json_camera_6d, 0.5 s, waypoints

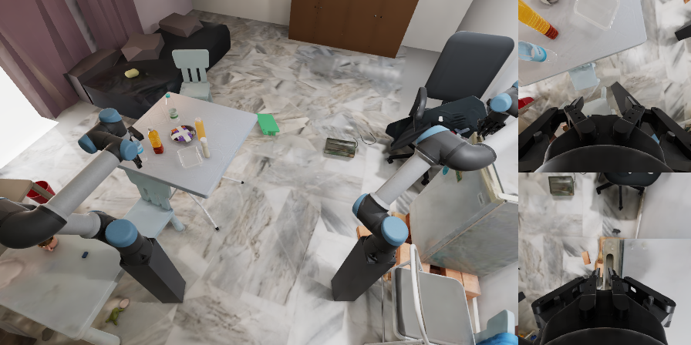R 1177 -207 1440, 0 62 79, 97 20 -16, 18. L -607 -50 1332, 1 63 77, 76 50 -42, 85. Camera 2066, 0 -62 -79
{"right": {"position": [1.177, -0.207, 1.440], "rotation": [0.252, -0.761, 0.598, 0.968, 0.197, -0.157], "gripper": 0.018}, "left": {"position": [-0.607, -0.050, 1.332], "rotation": [0.653, -0.590, 0.476, 0.758, 0.502, -0.418], "gripper": 0.085}}

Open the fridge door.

{"right": {"position": [1.177, -0.183, 1.471], "rotation": [0.251, -0.761, 0.599, 0.968, 0.197, -0.155], "gripper": 0.018}, "left": {"position": [-0.607, -0.050, 1.332], "rotation": [0.653, -0.589, 0.476, 0.758, 0.501, -0.418], "gripper": 0.085}}
